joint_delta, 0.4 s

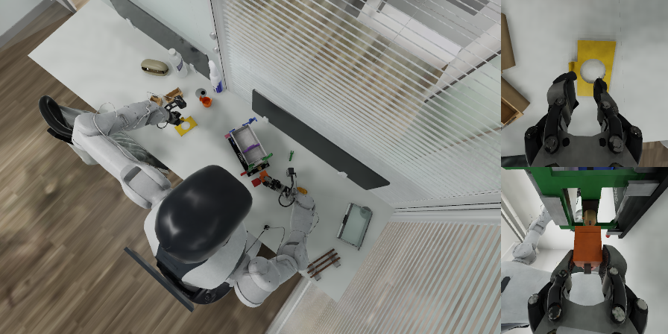R joints -54 -64 39 -50 42 -30 78, 356 -32 87, -10 99 0, 0 0 -100, 39. L joints 84 5 -45 -90 4 -10 -19, 314 562 76, 38 -4 -92, -16 -99 -2, 24. Camera 139 -96 1312, 17 13 -98, 63 -77 1

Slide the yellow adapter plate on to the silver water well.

R502503493500503498498461 L492446481616555384484499
